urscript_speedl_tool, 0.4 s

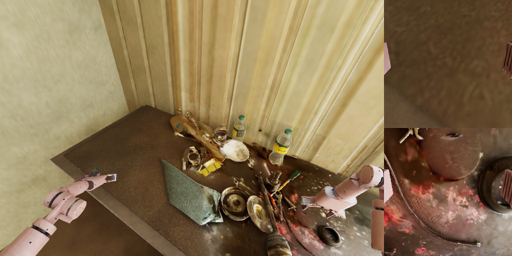R 514 710 335, 7 98 16, 92 0 -40, 81. L -433 712 528, 1 65 76, 100 -4 2, 81. Base. Head 0 37. Camera 809, 0 61 79, 100 0 0

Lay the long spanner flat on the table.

speedl(in_tool([0.000, 0.000, 0.000, 0.00, 0.00, 0.00]), a=5) # right
rq_move(0) # right
speedl(in_tool([0.000, 0.000, 0.000, 0.00, 0.00, 0.00]), a=5) # left
rq_move(0) # left
set_base([0.050, 0.009, 0.058])
set_head([0.00, 0.00])
